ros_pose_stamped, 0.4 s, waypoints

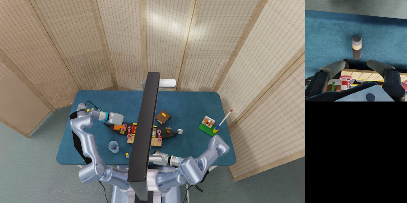R 182 -85 62, 50 7 -86, -12 99 1, 37, tips 3 70 132, 5 129 139, -7 87 84, -25 86 81, -44 91 80. L 415 236 138, 22 15 -96, -8 -98 -17, 16, tips -1 73 134, 1 114 141, 11 83 87, 29 83 82, 48 89 80. Camera -164 -31 1333, 55 0 -83, 2 -100 2
right_pose: {position: {x: 0.1821, y: -0.0848, z: 0.0617}, orientation: {x: -0.057, y: 0.963, z: 0.022, w: 0.263}}
right_gripper: {position: 0.0371}
right_thumb: {thumb_x: 0.0031, thumb_y: 0.0696, thumb_z: 0.1321}
right_index: {index_x: 0.0050, index_y: 0.1291, index_z: 0.1393}
right_middle: {middle_x: -0.0069, middle_y: 0.0868, middle_z: 0.0837}
right_ring: {ring_x: -0.0251, ring_y: 0.0863, ring_z: 0.0808}
right_little: {little_x: -0.0443, little_y: 0.0908, little_z: 0.0802}
left_pose: {position: {x: 0.4146, y: 0.2364, z: 0.1385}, orientation: {x: -0.990, y: 0.049, z: -0.106, w: 0.082}}
left_gripper: {position: 0.0159}
left_thumb: {thumb_x: -0.0007, thumb_y: 0.0732, thumb_z: 0.1344}
left_index: {index_x: 0.0011, index_y: 0.1144, index_z: 0.1414}
left_middle: {middle_x: 0.0111, middle_y: 0.0828, middle_z: 0.0869}
left_ring: {ring_x: 0.0290, ring_y: 0.0835, ring_z: 0.0823}
left_little: {little_x: 0.0478, little_y: 0.0895, little_z: 0.0800}

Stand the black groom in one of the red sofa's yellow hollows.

right_pose: {position: {x: 0.1846, y: -0.0811, z: 0.0094}, orientation: {x: -0.066, y: 0.962, z: 0.020, w: 0.264}}
right_gripper: {position: 0.0395}
right_thumb: {thumb_x: 0.0030, thumb_y: 0.0704, thumb_z: 0.1320}
right_index: {index_x: 0.0050, index_y: 0.1290, index_z: 0.1393}
left_pose: {position: {x: 0.4145, y: 0.2365, z: 0.1384}, orientation: {x: -0.990, y: 0.049, z: -0.106, w: 0.082}}
left_gripper: {position: 0.0213}
left_thumb: {thumb_x: -0.0007, thumb_y: 0.0740, thumb_z: 0.1341}
